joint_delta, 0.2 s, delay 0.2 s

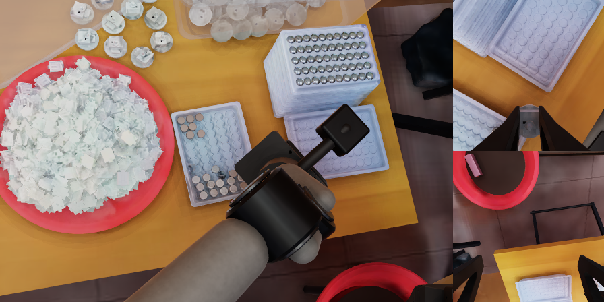R joints -5 73 -6 -141 -23 -51 -91, 312 -174 160, 0 4 -100, 1 100 4, 90. L joints -37 18 -53 -89 42 57 1, 491 -35 72, 32 -37 -87, -76 -65 0, 18. Camera 368 183 710, 22 -21 -95, -4 -98 20

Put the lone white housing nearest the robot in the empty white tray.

R500500500500500500500499 L491380516613447506483482
